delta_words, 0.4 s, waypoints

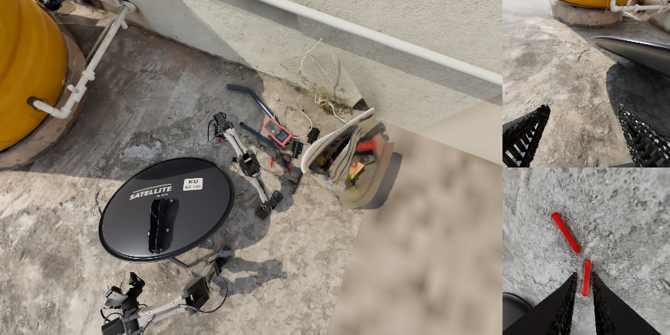R -203 1272 438, -32 94 13, 94 33 -4, 23. L -583 1004 -364, -59 55 59, 69 -4 72, 94. Camera 1301, 0 99 17, 100 0 0

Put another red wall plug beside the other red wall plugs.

R right 17 up 46 near 9 tipaway 1 tipright 1 open 1 L right 0
